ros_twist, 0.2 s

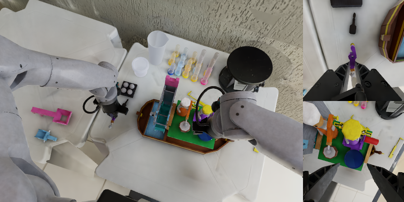R 333 -107 212, 11 4 -99, 32 -95 0, 68. L 308 258 53, -18 -6 -98, -2 -100 6, 10. Camera 100 12 897, 37 13 -92, 34 -94 0

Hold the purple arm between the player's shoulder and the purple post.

right_twist: {linear: {x: -0.009, y: 0.014, z: 0.055}, angular: {x: 0.48, y: 0.16, z: 0.09}}
right_gripper: {position: 0.067}
left_twist: {linear: {x: 0.001, y: -0.035, z: 0.142}, angular: {x: -0.52, y: 0.13, z: -0.09}}
left_gripper: {position: 0.000}
